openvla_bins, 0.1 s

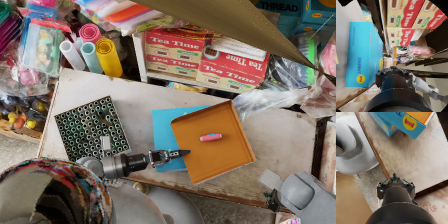R 318 264 1295, -1 23 97, 59 -78 19, 17. L 55 116 1208, 98 -20 6, 1 -23 -97, 2. Camera 1334, 0 -23 -97

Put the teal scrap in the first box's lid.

126 125 121 128 126 121 27 128 128 128 128 128 128 0
